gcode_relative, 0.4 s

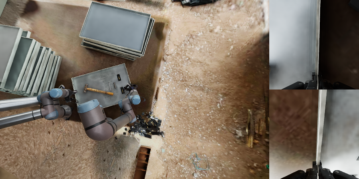R 479 -357 27, 52 33 -78, -53 85 0, 4. L 224 201 24, 10 6 -99, -54 84 0, 4. Camera 283 -453 1211, 13 4 -99, 28 -96 0

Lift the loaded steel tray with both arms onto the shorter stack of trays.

T1 G91 G1 X-0.3 Y0.5 Z22.3 A0.0 B0.0 C0.0 S0.3
T2 G91 G1 X-0.7 Y0.8 Z22.2 A0.0 B0.0 C0.0 S0.3
